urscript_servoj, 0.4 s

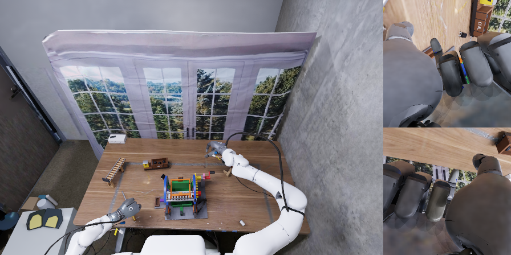R joints 32 -63 -97 -111 25 -30 3, 661 -134 263, 4 36 -93, -96 27 7, 31, tips -73 -141 227, -71 -180 228, -35 -148 128, -15 -150 123, 1 -156 117. L joints 107 52 -32 -125 92 -32 16, 374 316 102, 55 27 -79, 68 -70 23, 33, tips -59 149 220, -58 191 221, -27 155 120, -5 155 118, 13 161 109. Camera -129 -55 1312, 70 1 -71, 1 -100 -1
servoj([0.5557, -1.0913, -1.7001, -1.9290, 0.4360, -0.5210, 0.0548]) # right
rq_move(172) # right
set_thumb([-0.073, -0.141, 0.227]) # right
set_index([-0.071, -0.180, 0.228]) # right
set_middle([-0.035, -0.148, 0.128]) # right
set_ring([-0.015, -0.150, 0.123]) # right
set_little([0.001, -0.156, 0.117]) # right
servoj([1.8756, 0.9114, -0.5518, -2.1892, 1.6124, -0.5546, 0.2842]) # left
rq_move(165) # left
set_thumb([-0.059, 0.149, 0.220]) # left
set_index([-0.058, 0.191, 0.221]) # left
set_middle([-0.027, 0.155, 0.120]) # left
set_ring([-0.005, 0.155, 0.118]) # left
set_little([0.013, 0.161, 0.109]) # left

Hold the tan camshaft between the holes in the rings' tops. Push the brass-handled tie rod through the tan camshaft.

servoj([0.4816, -1.1007, -1.6470, -1.7968, 0.4065, -0.4332, 0.0583]) # right
rq_move(168) # right
set_thumb([-0.073, -0.142, 0.226]) # right
set_index([-0.070, -0.180, 0.228]) # right
servoj([1.9506, 0.9046, -0.5219, -2.2553, 1.7942, -0.4921, 0.2777]) # left
rq_move(159) # left
set_index([-0.057, 0.190, 0.221]) # left
